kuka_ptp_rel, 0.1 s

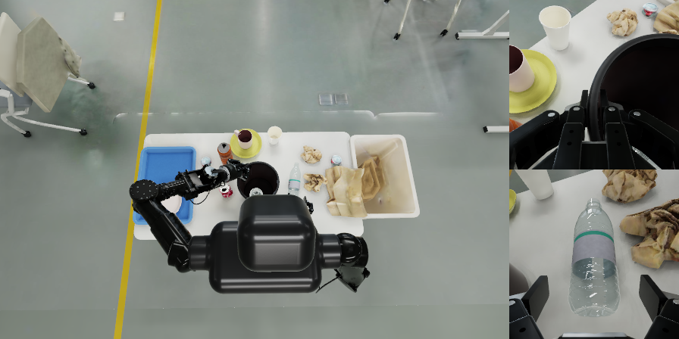R joints -18 -7 44 90 39 11 38, 266 -185 84, 80 -1 -60, -17 -96 -21, 84. L joints -64 36 0 -100 -88 18 -10, 377 60 233, 42 -61 -67, -76 -64 11, 15. Camera 11 32 1375, 29 0 -96, -1 -100 0

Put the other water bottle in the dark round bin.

R: PTP_REL {A1 0.16, A2 0.15, A3 0.03, A4 -0.25, A5 0.02, A6 0.03, A7 0.00}
R: GRIP(84.2)
L: GRIP(0.0)
